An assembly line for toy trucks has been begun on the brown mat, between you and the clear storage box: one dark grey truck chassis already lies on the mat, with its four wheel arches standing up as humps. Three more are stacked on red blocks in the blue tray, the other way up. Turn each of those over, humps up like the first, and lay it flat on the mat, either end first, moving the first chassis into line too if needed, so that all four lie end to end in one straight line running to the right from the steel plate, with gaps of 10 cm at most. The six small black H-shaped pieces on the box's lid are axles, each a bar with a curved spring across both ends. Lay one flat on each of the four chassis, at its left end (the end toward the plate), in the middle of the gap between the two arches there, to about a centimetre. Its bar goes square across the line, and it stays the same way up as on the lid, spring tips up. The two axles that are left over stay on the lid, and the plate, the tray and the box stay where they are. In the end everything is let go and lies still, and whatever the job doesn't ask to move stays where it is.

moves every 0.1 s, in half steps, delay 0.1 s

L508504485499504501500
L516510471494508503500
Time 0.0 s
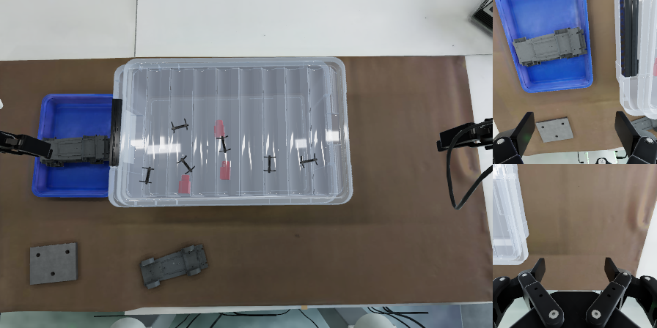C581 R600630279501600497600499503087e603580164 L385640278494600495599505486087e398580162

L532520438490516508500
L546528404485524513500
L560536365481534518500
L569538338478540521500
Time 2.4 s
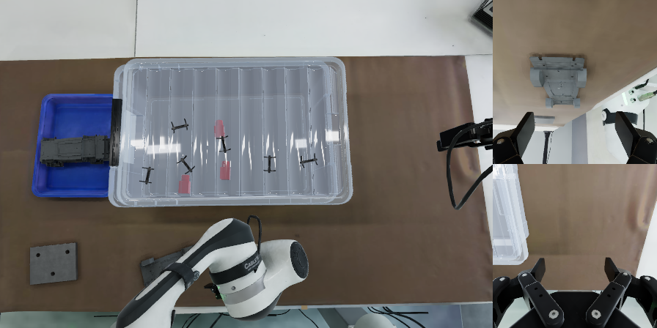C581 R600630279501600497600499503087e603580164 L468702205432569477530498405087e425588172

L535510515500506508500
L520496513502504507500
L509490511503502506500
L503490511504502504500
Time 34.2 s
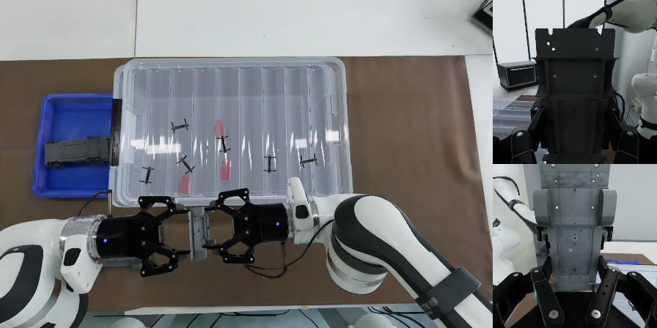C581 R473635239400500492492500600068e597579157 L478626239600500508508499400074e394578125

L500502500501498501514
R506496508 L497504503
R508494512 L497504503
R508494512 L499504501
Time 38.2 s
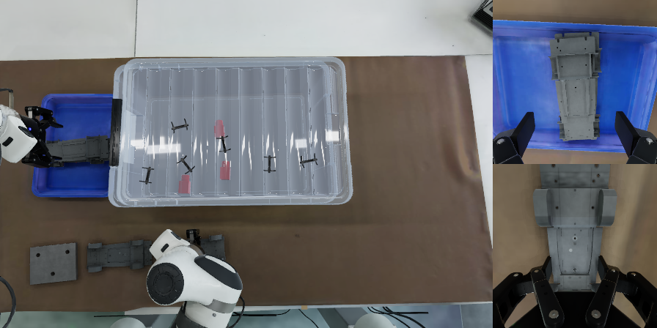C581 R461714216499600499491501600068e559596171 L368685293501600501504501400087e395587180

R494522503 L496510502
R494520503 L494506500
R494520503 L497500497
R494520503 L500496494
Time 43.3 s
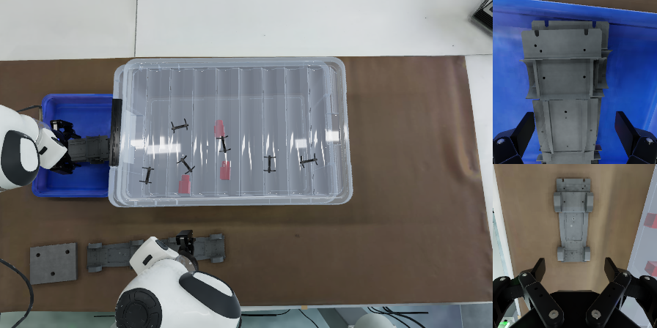C581 R462687216501600501492499600087e566590166 L368707291500600499509499400087e395591186

R486502501 L498500511
R490500502 L499498504
R494498500
L500496497
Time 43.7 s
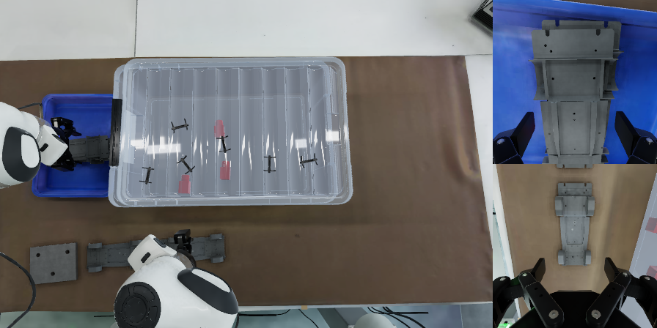C581 R460687216500600500492500600087e565591167 L368707293500600500509500400087e395592187

L501496496
L501498496
L503498494
L503498494
L503498494
L503498494
L501498496
L501498496
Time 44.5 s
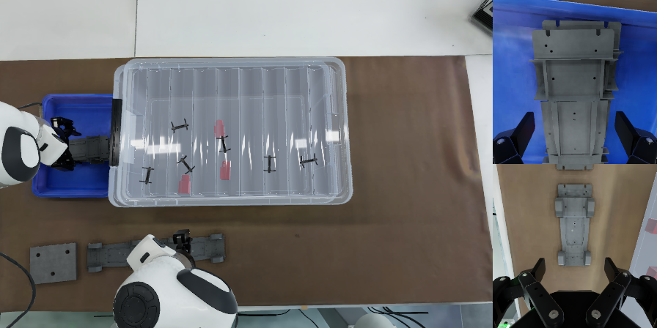C581 R460687216500600500492500600087e565591167 L368707293500600499509499400087e395592187

hold
hold
L500496497501502499460
L500496497501502499460
L500496497500502500460
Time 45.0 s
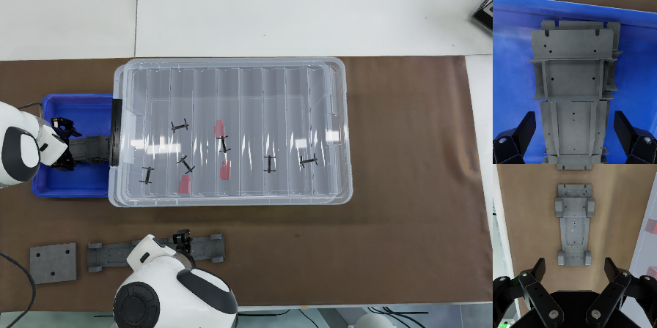C581 R460687216500600500492500600087e565591167 L368707293500600499510499400068e395592187

L500498497500502500460
L501498499500502500460
L501498499500502500460
L500498497500502500460
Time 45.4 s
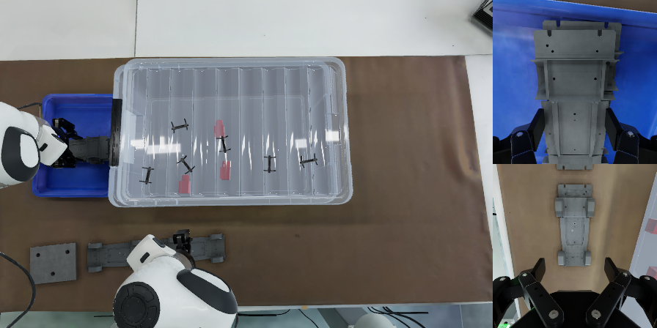C581 R460687216500600500492500600087e565591167 L368707293500600499509499400067e395592187

hold
hold
hold
hold
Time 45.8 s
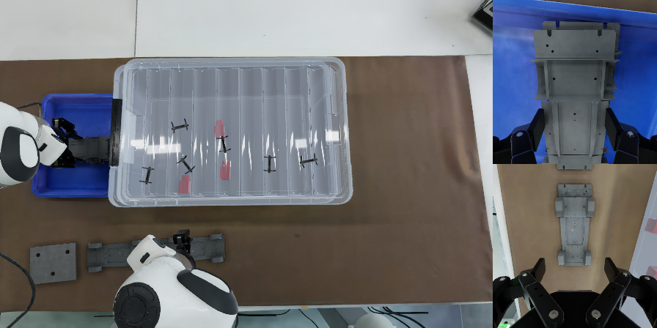C581 R460687216500600500492500600087e565591167 L368707293500600499509499400067e395592187

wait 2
L501484499
L501466499
L500426500
L499392501
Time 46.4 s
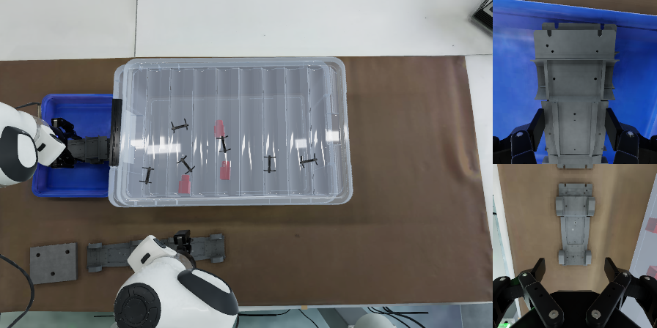C581 R461687216500600500492500600087e566591166 L369704292501600499509499400067e395590185

L496354504
L493332505
L492322503
L490322505502498504490
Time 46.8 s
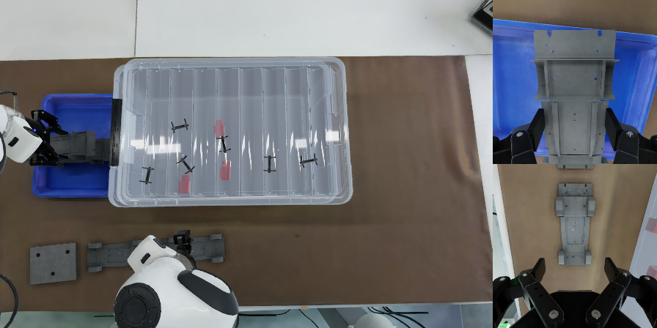C581 R461687216500600500492500600087e566590166 L370680291504600500508499400067e395586178

R504492501499500507500 L512332492501498496490
R511482502498500514500 L533344481501498484490
R530458503497500530500 L573376461503496467490
R547438502496500543500 L604402445503496452490
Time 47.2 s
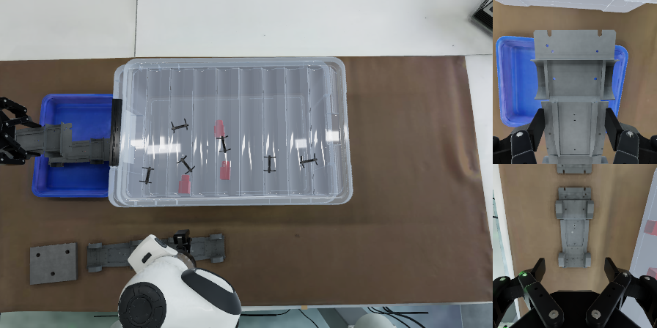C581 R459685217493600499492500600087e570588165 L375654287512599500508500400067e395582169

R568414502496498555500 L624434429506498440490
R583400497497498562500 L633454416505498435490
R592396497499500567500 L638470407507498433490
R592398497500500568500 L641474398507498433490
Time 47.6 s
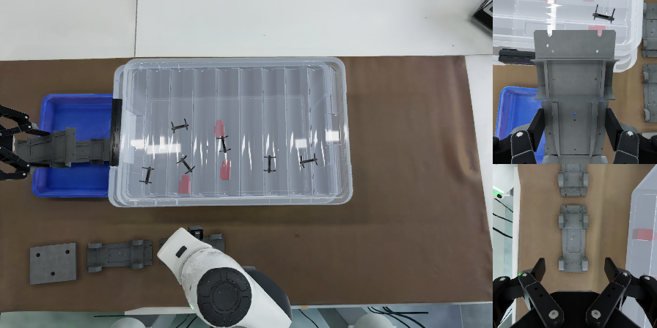C581 R466671219460592495492502600087e585581156 L396643277544590503507499400067e395579158

R588406504500500568500 L644474395507498433490
R581412512499500567500 L644472395505496432490
R573416523498500568500 L645472399505496432490
R564418531498498568500 L648472402505496435490
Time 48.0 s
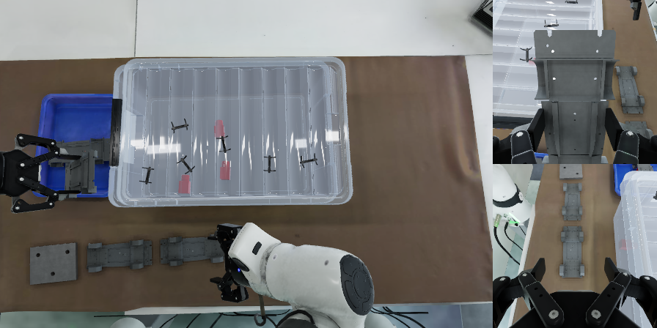C581 R480657223429570495494501600087e602577145 L419637262574567505507500400067e396577144

R557422538498496571500 L654472410507496436490
R550420543496494572500 L657472416505496437490
R546418550495494574500 L659474426504496442490
R544416556495494574500 L660478434503494443490
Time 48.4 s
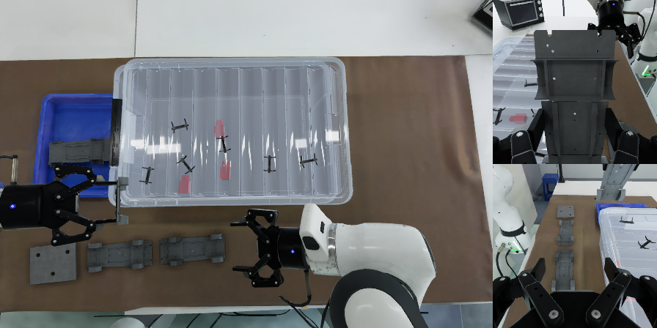C581 R490647231408539495495501600087e610577144 L443631249593537505505500400067e397577131

R510420552498494568500 L650480447503494449490
R474428552499494564500 L641484455503494455490
R425454535501494544500 L619488467501494463490
R388478522501494525500 L599490477500494470490
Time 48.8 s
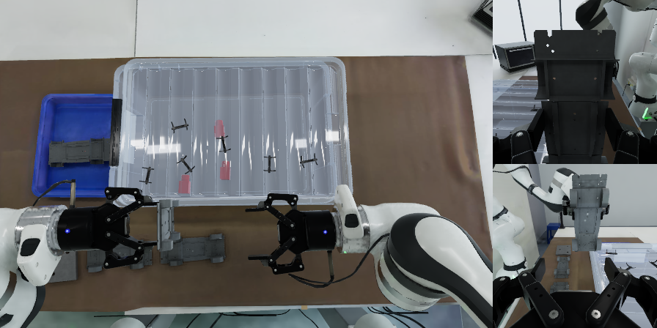C581 R494636238400505495495501600087e609578148 L467627241599510506506501400068e396578125

R376490512503492511500 L573492488499494480490
R377490505503492506500 L554492495499494486490
R401490505504494504500 L528494501500494492490
R424490509504496501500 L513498506498494496490
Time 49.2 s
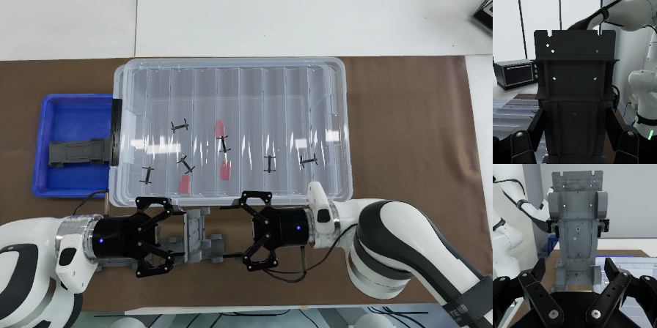C581 R479636237400500493493502600087e602578154 L477626238600500506506501400068e396578125

R448490510 L505500507
R464490510 L503500508
R472490510 L502500507
R474490508 L502500507
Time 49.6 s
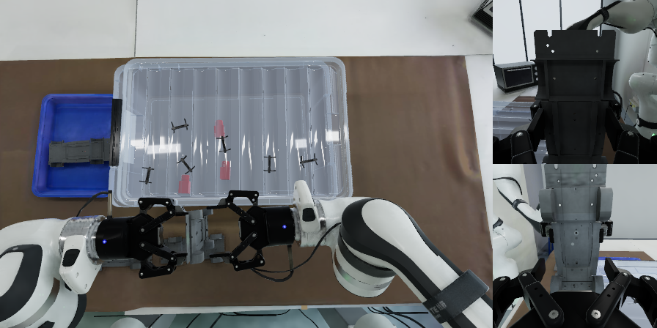C581 R476636238400501492492501600087e599578155 L477626238600500507507501400068e396578125

R474490508 L502500504
R475490507
R476494505
R482500505
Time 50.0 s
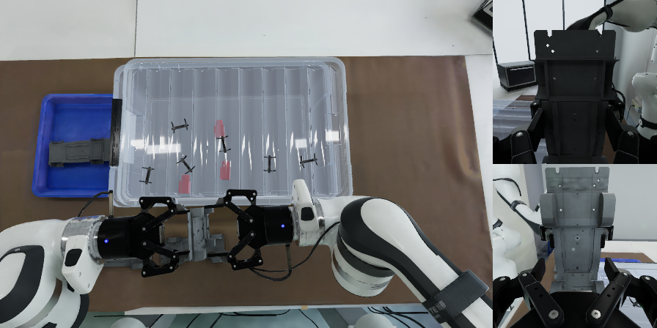C581 R474635238400500492492500600087e598578156 L478626239600500508508501400068e395578125

R489502503
R497502503
hold
R504496498
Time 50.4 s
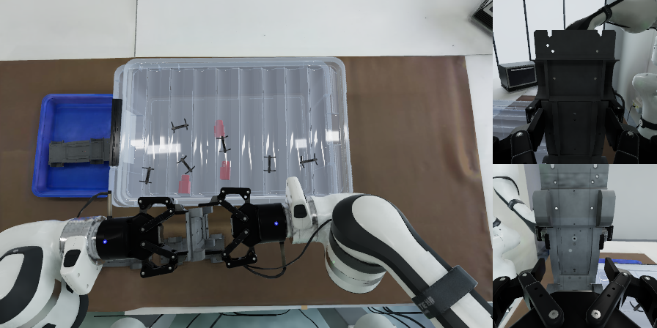C581 R472635239400501492492500600087e596579157 L477626239600500509509501400068e395578124

R506496497
R506496497
R506496497
R506496497
R506496497
R506496497
R506496497
R506496497501500501460
R506498497500500500460
R504500498500500500460
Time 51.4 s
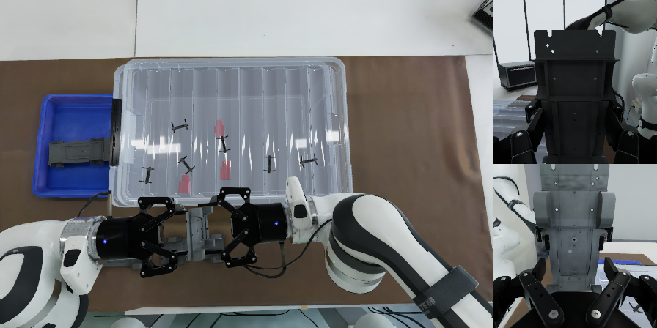C581 R472635239400500492492499600069e596579157 L477626239600500509509500400068e395578124

R504502498500500500460
R504502498500500500460
R504502498500500500460
R504502498500500500460
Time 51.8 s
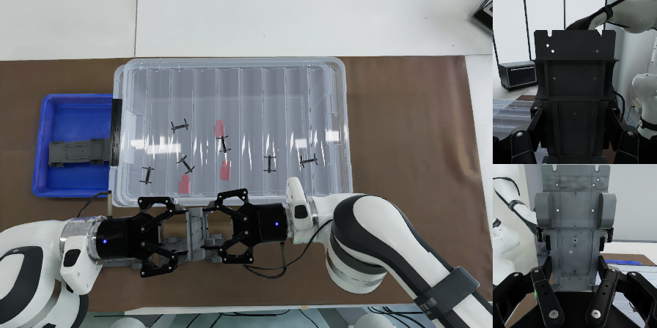C581 R472635239400500492492500600068e596579157 L477626239600499509509500400068e395578124

hold
hold
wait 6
L499500501500500500520
L499500501500500500520
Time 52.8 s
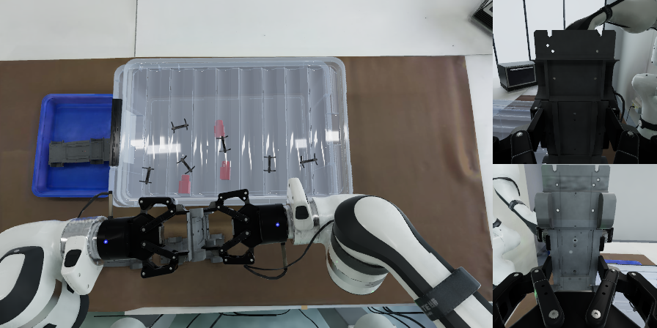C581 R473635239400500492492500600068e597579157 L478626239600500509509500400068e395578124

L499500501500500500520
L499500501500500500514
R494496497
R493492496
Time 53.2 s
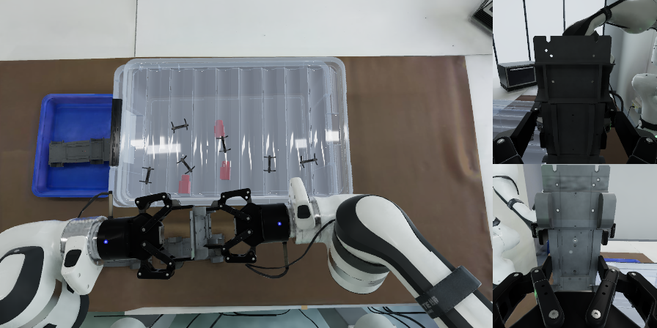C581 R474636239400500493493500600068e597579157 L478626239600500509509500400087e395578124

R493494496
R493494496
R493496496
R491498498
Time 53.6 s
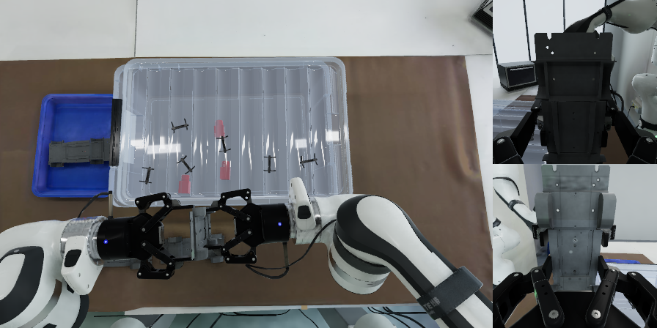C581 R474635239400500492492500600068e597579157 L477626239600500509509500400087e395578124

R493500499
R494500500
R497502503 L483502504500500506500
R497502503 L466506507499500510500
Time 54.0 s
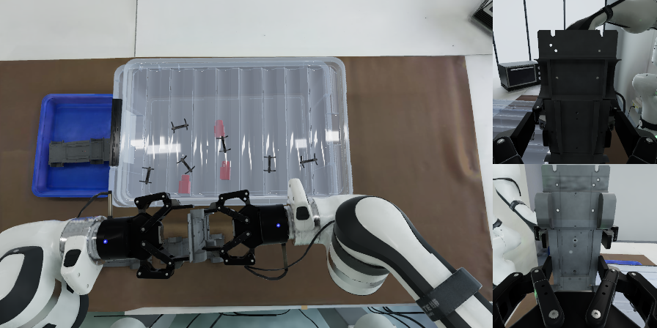C581 R473634238400500492492499600068e597579156 L477626239600500509509500400087e395578124

R504508498500500492490 L427514515498502523500
R508514494499500486490 L398520521497502533500
R520524483501502472490 L364528531496502543500
R531530474501502460490 L347538537495502547500
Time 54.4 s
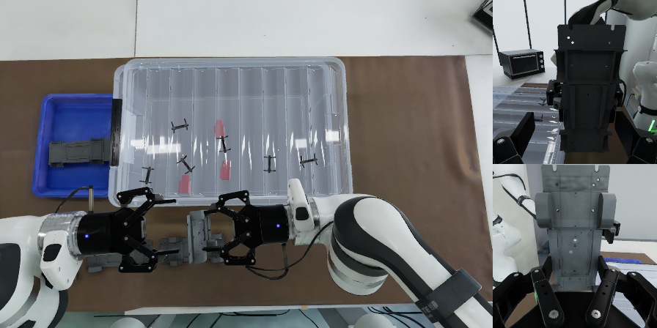C581 R474637238401506491490498600068e598578155 L463630243599514509509500400087e395578124

R545532462502504448490 L344550547495502553500
R556534451501506439490 L346562557493502556500
R565540443502506435490 L355578571491504557500
R569544439502506435490 L360588581490506559500
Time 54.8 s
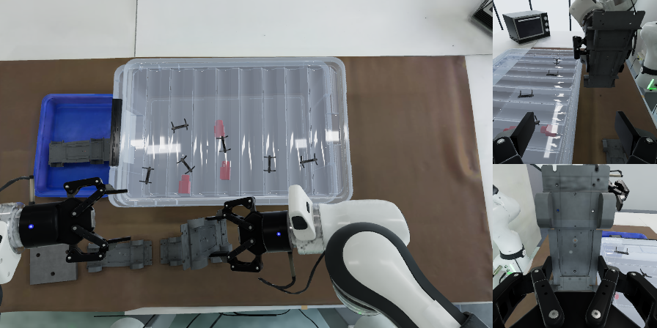C581 R479643233407537490489499599068e603578150 L438636248590542511512502401087e396578127

R572552441502506435490 L366602592489506560500
R575562450504508433490 L369610600487506561500
R577574459504508433490 L371616607488504564500
R578582465505508435490 L374618610489504566500
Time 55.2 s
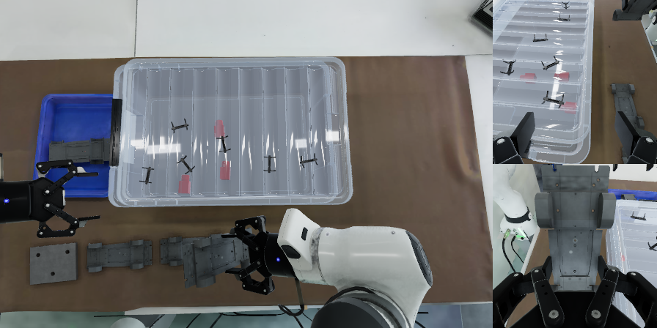C581 R488651224427568492489500599068e608577142 L417650259572569508510501401087e396577140

R579596472505508435490 L377616609490504564500
R582606478504506433490 L378616608490504564500
R587622484502506432490 L376616607490504564500
R589634494504506430490 L375616605490504564500
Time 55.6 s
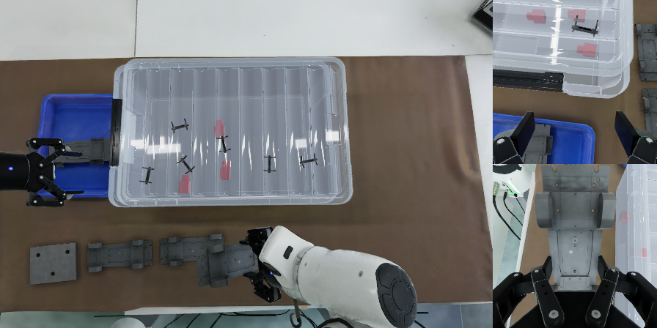C581 R499665220455589497490498599068e606577139 L397665272545589506510501401087e395578155

R585650501502506432490 L383612602492504560500
R578662506502506435490 L390606597491504557500
R563664508499506448490 L408594587493504550500
R549660509498504458490 L422582577494504543500
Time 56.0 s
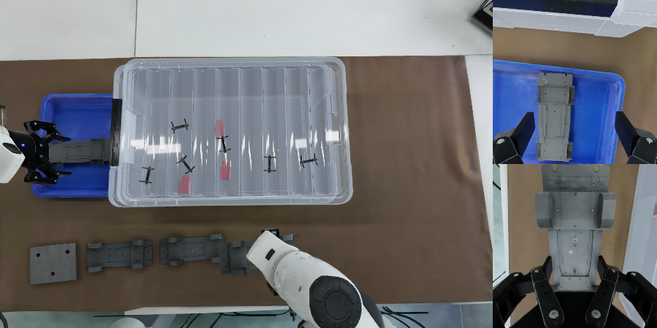C581 R511687219487599501490498600068e600577143 L378680284516599502510501401087e395582169

R532644510497504473490 L446564562495504533500
R519630509499504483490 L463550550496504526500
R510608507500504492490 L482534535497504516500
R506590505 L494524524498504509500
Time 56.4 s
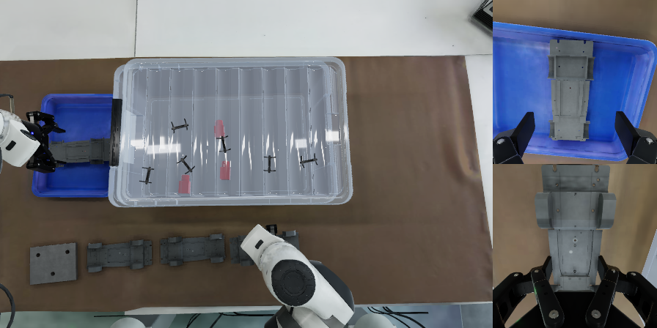C581 R515708220499600499490501600068e591579154 L370686291503600501510500401087e394586177

R504566504 L499520518499504507500
R504550504 L501518514497504506500
R506536503 L501520511497504506500
R506526503 L501520511497504506500
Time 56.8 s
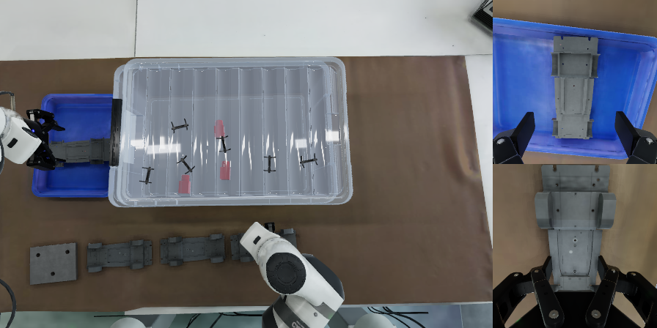C581 R515714220500600499490501599068e588580158 L370686291502600501510500400087e395587178

R506520503 L503518511
R506516503 L502514510
R507514501 L500508508
R507512501 L497502503
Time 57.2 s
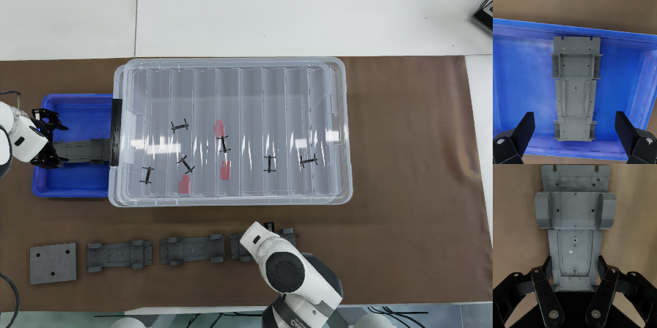C581 R515715220500600499490501599068e587580159 L371689293500600499508499400087e395587180

R507512501
R504512501 L497496497
R503510500 L500496497
R501506501 L501498496
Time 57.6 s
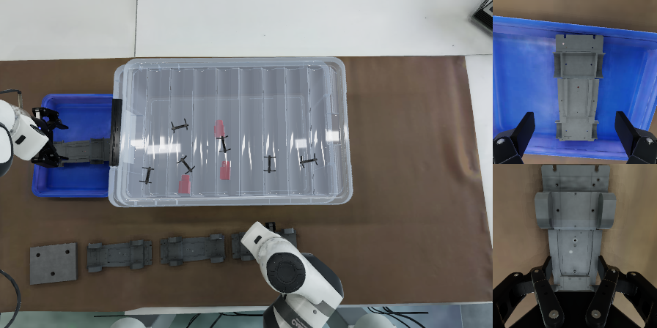C581 R515717221500600500492500600068e587581159 L370689293500600500509500400087e395588181

L504498496
L503498494
L503498494
L503498494
L503498494
L503498494
L503498494
L503498494
L503498494
L503498494
R499496499501500501520 L503516494
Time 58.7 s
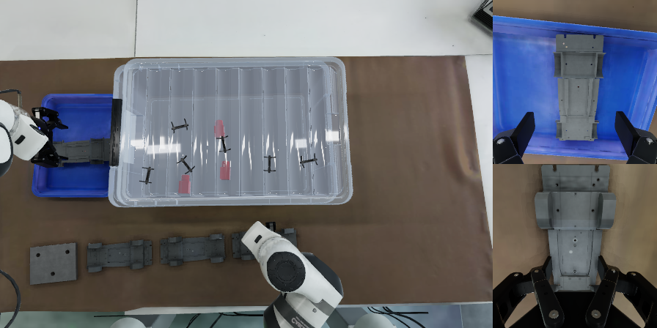C581 R516717221500600500492500600068e587581160 L370688293500600500509500400087e395588181

R499496499501500501520 L502532491500502500500
R500480500500500500520 L501562490500504500500
R501464499500500500513 L500586492501506499500
R503424497 L498592496501508499500
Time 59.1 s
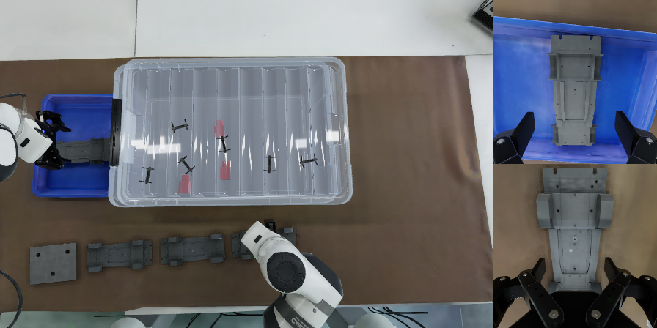C581 R515716221499600501492499600087e588580158 L371694291500600499508499400087e395588181

R505388494 L496592502501508499500
R507358490 L495576509
R506342487 L494560513
R505368483 L495542514
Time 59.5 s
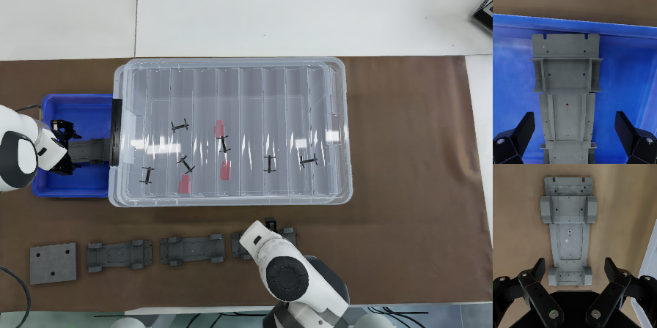C581 R515699223501600503493497600087e592579152 L371705290499600499506499400087e395589183

R503398479494498503500 L495532514
R500446479493496502500 L495522514
R500480479490496502500 L494518513
R498498479490496502500 L494516513
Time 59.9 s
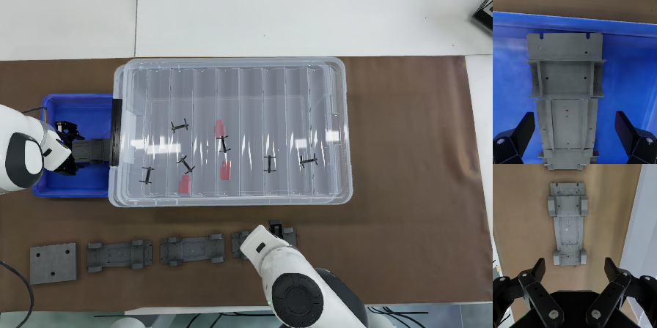C581 R516686223501600505494495600087e597577145 L371706290499600499506499400087e395590184

R498502482490496502500 L494516513
R498502482490496502500 L494516513
R498502482490496502500 L494516513
R496500486492496503500 L496516513
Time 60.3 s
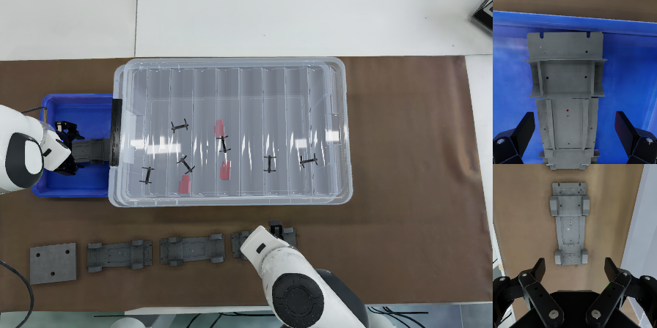C581 R516687222501600502493498600087e597577145 L370707290499600499505499400087e395590185

R497500492494498503500 L499512510
L502506510
L503500508
L503496508
